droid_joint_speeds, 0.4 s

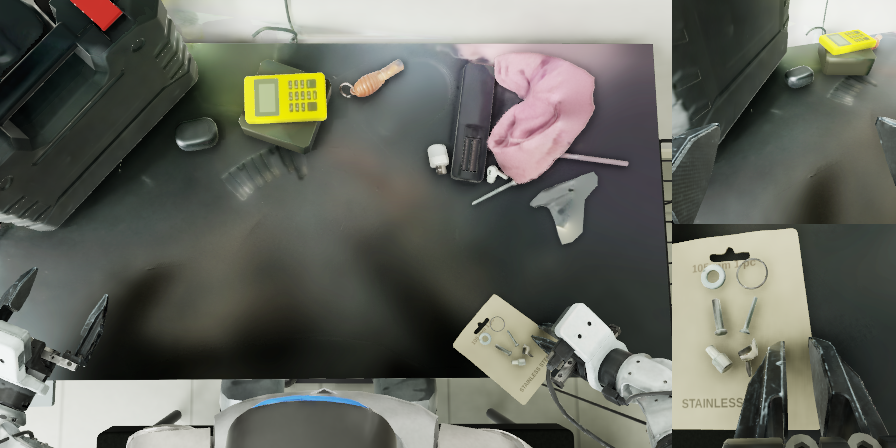R joints 45 -83 8 4 48 -23 43, 107 -287 13, 32 52 -79, 74 -66 -13, 12. L joints 18 20 75 -38 -20 47 -83, 161 290 153, 90 -35 -28, -35 -94 4, 82. Camera 148 -3 881, 12 -1 -99, 0 -100 1

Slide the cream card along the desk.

[0.13, -0.06, -0.10, -0.03, 0.05, -0.04, -0.01, 0.86, 0.00, 0.00, 0.00, 0.00, 0.00, 0.00, 0.00, 0.00]
